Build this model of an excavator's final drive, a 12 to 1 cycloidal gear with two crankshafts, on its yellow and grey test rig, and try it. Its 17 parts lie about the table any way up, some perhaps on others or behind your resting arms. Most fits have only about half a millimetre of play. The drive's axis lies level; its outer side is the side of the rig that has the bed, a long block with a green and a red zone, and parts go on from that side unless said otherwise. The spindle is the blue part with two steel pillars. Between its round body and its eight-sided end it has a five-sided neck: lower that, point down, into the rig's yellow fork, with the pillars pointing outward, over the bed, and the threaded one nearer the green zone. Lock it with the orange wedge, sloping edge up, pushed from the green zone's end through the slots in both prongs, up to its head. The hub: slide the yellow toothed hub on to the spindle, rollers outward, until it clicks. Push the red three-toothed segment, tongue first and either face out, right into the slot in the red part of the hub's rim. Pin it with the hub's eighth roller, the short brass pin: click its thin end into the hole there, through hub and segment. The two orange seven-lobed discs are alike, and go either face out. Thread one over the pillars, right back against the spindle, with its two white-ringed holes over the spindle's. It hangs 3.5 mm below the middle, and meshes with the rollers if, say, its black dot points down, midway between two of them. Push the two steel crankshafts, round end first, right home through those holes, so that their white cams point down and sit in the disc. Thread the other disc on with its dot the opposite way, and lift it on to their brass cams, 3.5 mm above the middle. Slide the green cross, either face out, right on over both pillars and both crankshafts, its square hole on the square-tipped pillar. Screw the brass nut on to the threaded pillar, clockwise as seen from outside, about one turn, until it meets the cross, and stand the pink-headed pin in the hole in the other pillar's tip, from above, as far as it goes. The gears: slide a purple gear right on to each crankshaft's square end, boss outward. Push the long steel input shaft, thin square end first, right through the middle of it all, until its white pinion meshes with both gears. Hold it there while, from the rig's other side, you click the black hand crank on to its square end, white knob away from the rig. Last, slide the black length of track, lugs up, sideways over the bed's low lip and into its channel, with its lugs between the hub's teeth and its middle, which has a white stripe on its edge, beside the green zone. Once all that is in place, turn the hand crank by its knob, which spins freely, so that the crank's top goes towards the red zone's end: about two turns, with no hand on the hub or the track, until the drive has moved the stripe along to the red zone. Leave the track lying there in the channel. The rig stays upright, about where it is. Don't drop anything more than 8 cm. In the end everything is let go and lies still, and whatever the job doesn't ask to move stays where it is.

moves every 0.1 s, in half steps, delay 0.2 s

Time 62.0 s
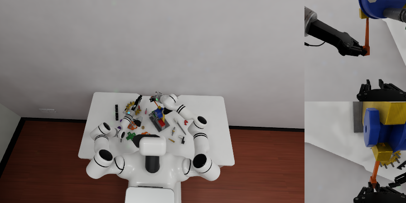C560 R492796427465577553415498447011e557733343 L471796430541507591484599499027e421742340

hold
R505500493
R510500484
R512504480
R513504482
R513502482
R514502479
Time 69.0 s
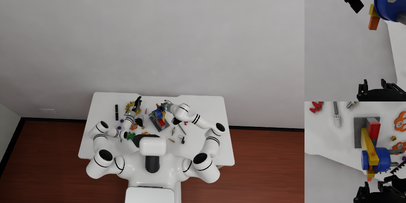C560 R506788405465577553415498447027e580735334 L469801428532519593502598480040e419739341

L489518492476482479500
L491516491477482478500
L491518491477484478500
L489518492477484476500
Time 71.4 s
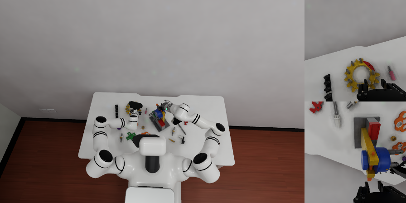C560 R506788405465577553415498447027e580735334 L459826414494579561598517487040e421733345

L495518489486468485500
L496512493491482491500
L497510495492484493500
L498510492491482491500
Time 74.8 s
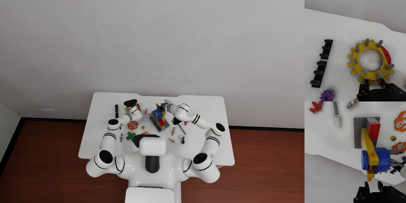C560 R506788405465577553415498447027e580735334 L455843414489591540596500527035e438740343

hold
hold
hold
L499490498
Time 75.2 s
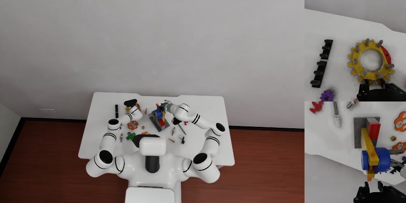C560 R506788405465577553415498447027e580735334 L455843414489591540596500527035e438739343

L499478498
L499458507
L495442512
L495460512
L497482511
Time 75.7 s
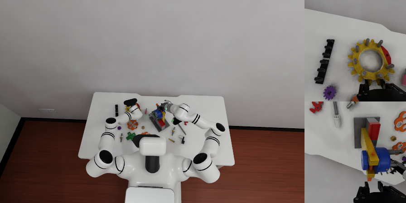C560 R506788405465577553415498447027e580735334 L455837412489592538596500527035e434737345

L502494508
L502494508
L502494508
L502496508
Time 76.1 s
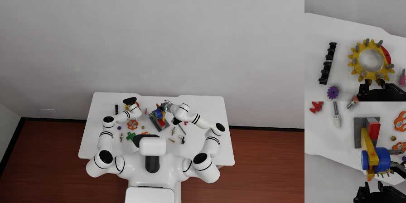C560 R506788405465577553415498447027e580735334 L455835413488592538596501527035e432735346

L502496508
L502496504
L504498503
hold
hold
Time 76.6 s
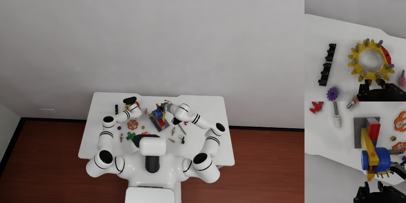C560 R506788405465577553415498447027e580735334 L455835414489591539596500527035e432735346

hold
hold
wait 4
R470504507503500501500 L508486485506496490490
R441508512506502499500 L517474471514492479490
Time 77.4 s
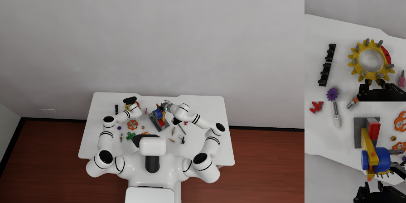C560 R506788405465577553415498447027e578735335 L455835414489591539596500527035e430735345

R436504510506500499500 L501478470511496483490
R437504512506498499500 L496478471511494486490
R434506516509500500500 L506474468512490480490
R436504510507500501500 L507478470511494483490
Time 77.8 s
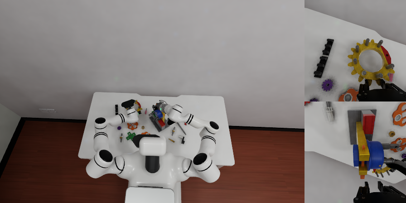C560 R496790408466575556414500448027e570737338 L460829408500588547593483531035e419736342

R436506510507500501500 L503478471511494483490
R431506515509500500500 L509472469512492480490
R437506508506500499500 L508478471511492483490
R463500503 L511474469512490480490
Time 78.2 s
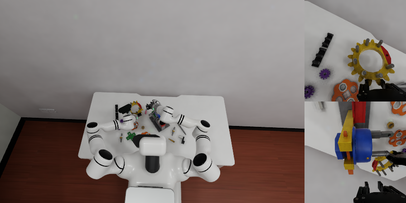C560 R483791411467572561414503449027e561738340 L463824402511583555588467534035e409739335

R487500500 L517468462515488472490
L520468456516490469490
L520470456516490469490
L526472458513492469490
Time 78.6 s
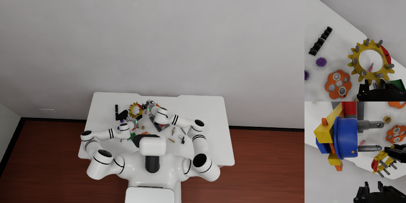C560 R479791411467571562414504449027e555738341 L467817395521574565577447535035e402746323

L528476459512492467490
L527476461512492467490
L529480460512494467490
L531480464510496466490
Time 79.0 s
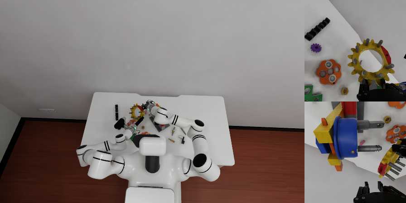C560 R479791411467571562414504449027e555738340 L473811388533560573560427533035e399753305

L532484466510496466490e517520406
Re507490505 L530484471510496466490
Re507490505 L532486470510498466490
R504496503 L532484475509498464490
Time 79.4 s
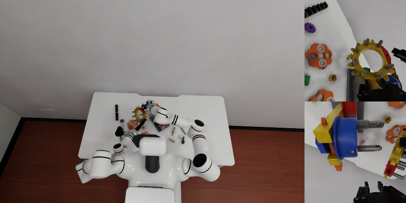C560 R478792411467571562414504450027e555738341 L480806381544544578539412527035e404758284

L534488474509500464490
L534488474508498462490
L535486476507498461490
L536480479507498461490
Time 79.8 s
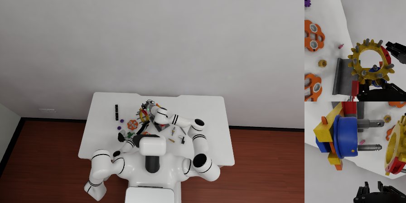C560 R479791411467571562414504449027e555737341 L486804377552528580519404521035e418762267

L536480482507498461490
L536484495506498472490e521508514
L533488508503498483490
L536490513500500491490
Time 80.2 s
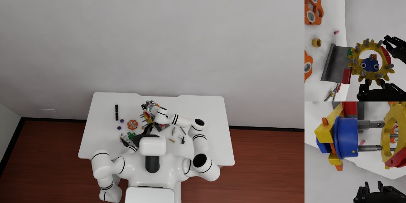C560 R479791411467571562414504450027e556737341 L493801373556509582493401515035e436763262

L531494516
L527494513
L517496507
L515496503
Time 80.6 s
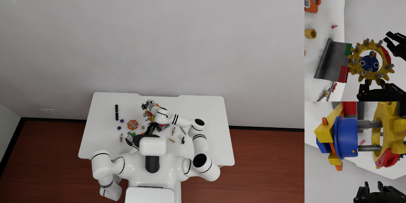C560 R479791411467571562414504449027e556737341 L499800376556507582490402515035e435765265

L516496505
L519494506
L517494507
L517496507
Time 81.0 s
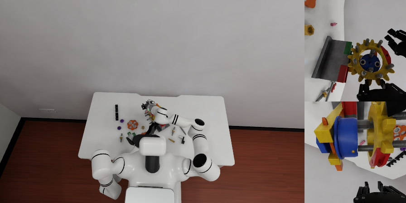C560 R479791411467571562414504449027e556737341 L501800377556507582490402515035e434766268

L514496506
L510496502
L506494499
L505496497
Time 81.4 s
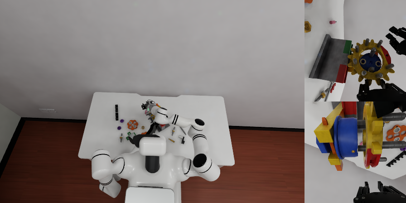C560 R479791411467571562414504449027e556737341 L503800379556507582490402516035e433767270

L505494497
L504494498
L504494498
hold
hold
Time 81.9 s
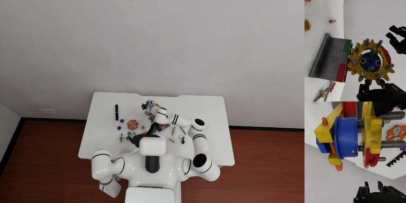C560 R479791411467571562414504449027e556737341 L504800378556507582490402516035e433767270

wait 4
L506500504
L510500506
L513500507
L510502506
L509502504
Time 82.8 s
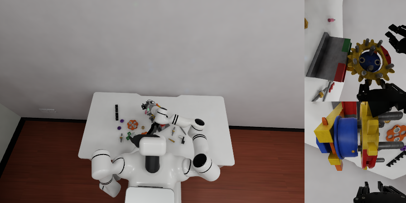C560 R479791411467571562414504449027e556737341 L505799379556507582489402515035e433767272

L509502504
L511502503
L511502503
L506502504
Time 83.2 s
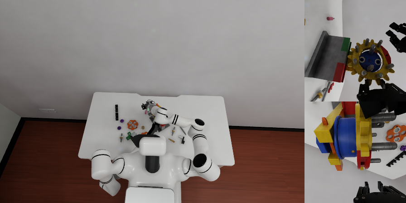C560 R479791411467571562414504449027e556737341 L507799380556507582490402515035e433767273

hold
hold
hold
L505502502
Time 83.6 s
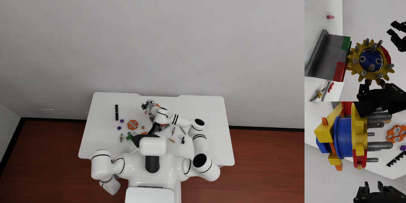C560 R479791411467571562414504449027e556737341 L508799381556507582489402515035e432768275

L510502506
L511500508
L511500508
L510500506
L510500506
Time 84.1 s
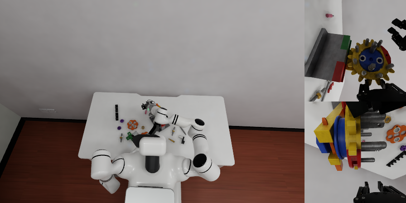C560 R479791411467571562414504449027e556737341 L510800382557507582490402515035e432768277

L509500504
L509500504
L507500505
L507500505
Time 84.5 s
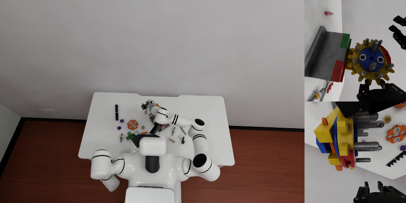C560 R479791411467571562414504449027e556737341 L511800383556507582490402515035e431769280

L506500504
L503500501
hold
hold
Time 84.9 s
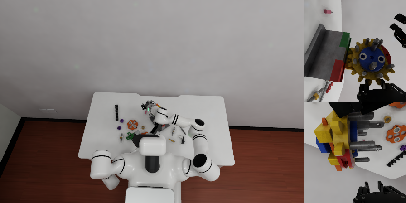C560 R479791411467571562414504449027e556737341 L512800383556507582489402515035e431769282

hold
L500500500501500502514
L500500500501500502506
hold
L500506500
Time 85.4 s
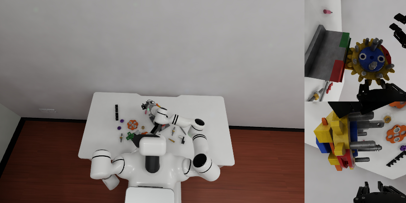C560 R479791411467571562414504449027e556737341 L512799384556506582490402515043e431769282

L500506500
L499504498
hold
hold
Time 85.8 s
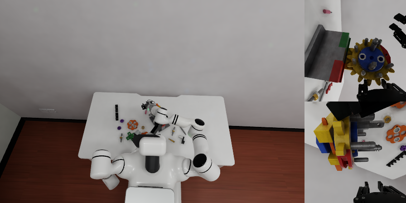C560 R479791411467571562414504449027e556737341 L512799384556507582490402515041e431769282

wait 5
L498500496
L494500492
L493500490
L493498490
L487496484
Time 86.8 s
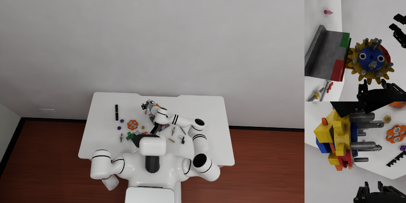C560 R479791411467571562414504449027e556737341 L512800382556507582490402515041e430769281

L489496488
L495500496
hold
hold
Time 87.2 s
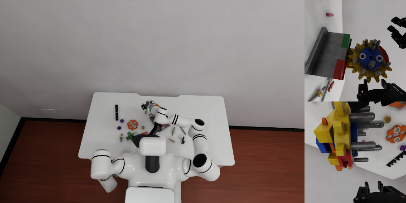C560 R479791411467571562414504449027e556737341 L510800380556507582490402515041e429768279

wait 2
R526488494494506501510
R553476489487514502510
R571472493485518501507
R549482495488512499500
R548482493488514499500
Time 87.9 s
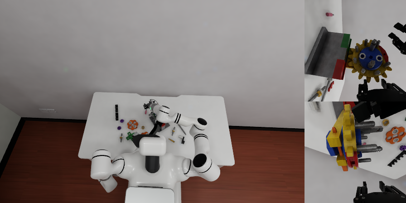C560 R487787409471575559410499456036e559734342 L510799380556507582490402515041e429768279

R556474487485516501500
R569468490485518501500
R546480494491512500500
R548486493488512499500
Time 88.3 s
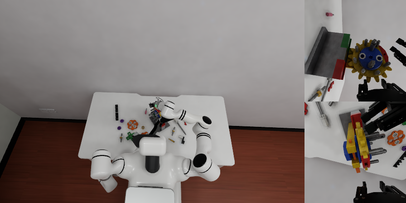C560 R498782407476581554406495466037e564730343 L510799380556507582490402515041e429768279

R561484487485516501500
R568482492485518501500
R568496488484520499500
R574506487484522499500
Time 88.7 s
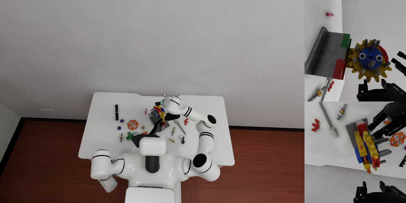C560 R508779405481585548403492476037e569726343 L510799380556507582490402515041e429768279

R560508490487516500500
R556522491488516499500
R559534488487516497500
R554534488487516497500
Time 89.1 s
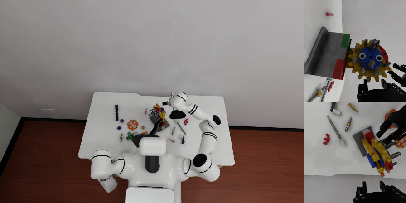C560 R521781403486590542401490489037e573725342 L510799380556507582490402515041e429768279

R546540490490514498500
R545552491490514498500
R549560491490514498500
R528536493495508498500
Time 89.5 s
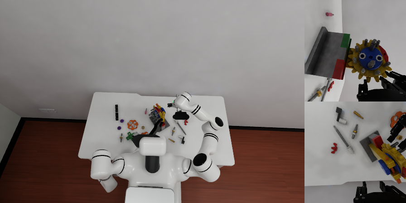C560 R530788401491593537400491499037e576727340 L510799380556507582490402515041e429768279

R526538494495508498500
R533552494493512499500
R545564491490514498500
R528542493495508498500
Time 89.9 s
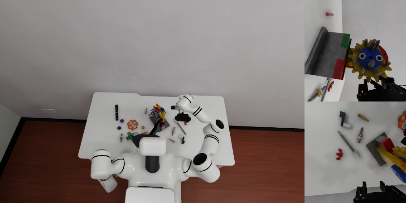C560 R538798400496594532401492508037e578731338 L510799380556507582490402515041e429768279

R528542493495508498500
R534554492493512499500
R542564490492514497500
R526542494495508498500
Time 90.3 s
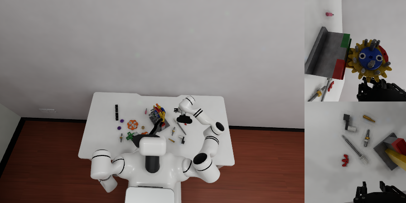C560 R543807399498596529401494515037e579734336 L510799380556507582490402515041e429768279

R526542494495508498500
R535554493493510499500
R541560488490512498500
R527540491495508498500
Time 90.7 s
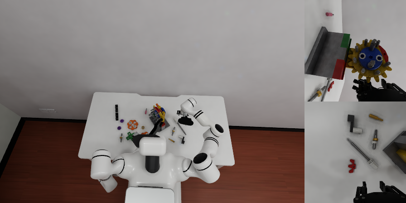C560 R551818398502597524403496523037e578738334 L510799380556507582490402515041e429768279

R520534494495506498500
R521534494496506500500
R518530495497506499500
R515526495497506499500
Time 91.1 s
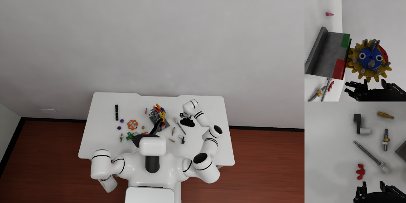C560 R557826396504598520404498529037e577740333 L510799380556507582490402515041e429768279

R512522496497504499500
R510518497
R509514495497502499500
R509514495
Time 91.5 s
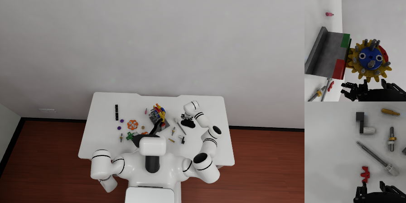C560 R559830396505598519405499532037e576741333 L510799380556507582490402515041e429768279

R508514498497502499500
R505514497
R502508499
R501504497
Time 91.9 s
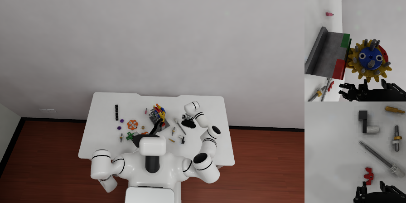C560 R561833395506598517406500534037e576741333 L510799380556507582490402515041e429768279

hold
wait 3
R501518502500502500500
R500532504
R499524503
